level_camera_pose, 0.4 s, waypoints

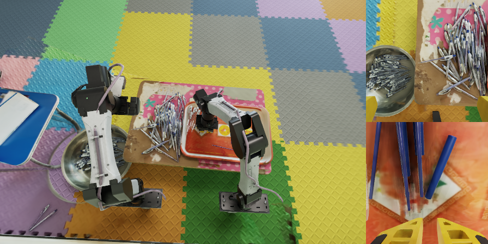R 118 952 453, 1 100 -4, 99 -1 -12, 12. L -222 667 416, 4 88 48, 100 -1 -5, 94. Camera 984, 1 89 46, 100 -1 0
R529738363501600496599499488012 L445667354504588548600499495094

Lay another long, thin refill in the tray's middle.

R526737365500600498599500488011 L445667354504588548600499494094
